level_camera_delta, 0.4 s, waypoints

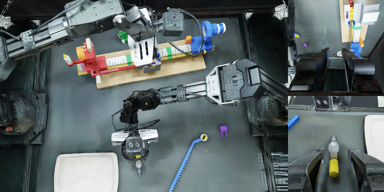R -27 838 6, 6 59 -80, -100 -1 -8, 41. L 23 608 299, 38 92 4, -9 -1 100, 20. Camera 885, 0 96 27, 100 0 0

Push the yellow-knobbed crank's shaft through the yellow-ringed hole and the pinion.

R504508495500499497499 L500500500500500500499
